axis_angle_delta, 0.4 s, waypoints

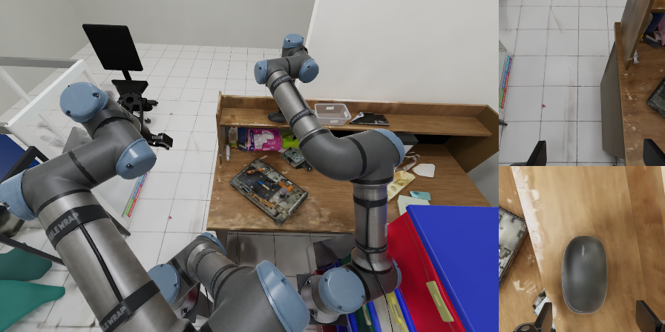R 769 -143 301, 9 -2 -100, 97 -21 9, 77. L 372 328 411, 47 -1 -88, 1 -100 1, 88. Camera -102 27 920, 62 -2 -78, 1 -100 3

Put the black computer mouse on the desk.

right position: 0.1 1.4 -5.0; rotation: 0.37 0.22 -0.90 1.6; gripper: 7.8
